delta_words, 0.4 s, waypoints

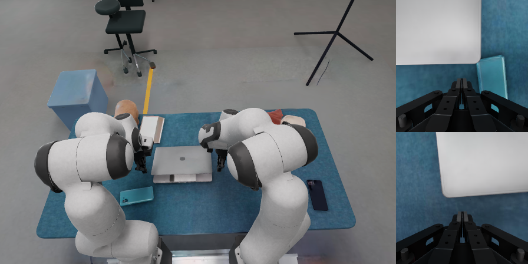R 80 1087 526, -12 93 -34, 6 35 93, 1. L -296 1084 520, 12 95 -29, 1 -29 -96, 1. Camera 1164, -2 82 57, 100 2 0

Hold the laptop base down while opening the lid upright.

R left 2 down 20 near 11 tipnear 3 cw 17 tipleft 20 close 1 L down 17 near 10 tipaway 7 ccw 5 tipright 21 close 1
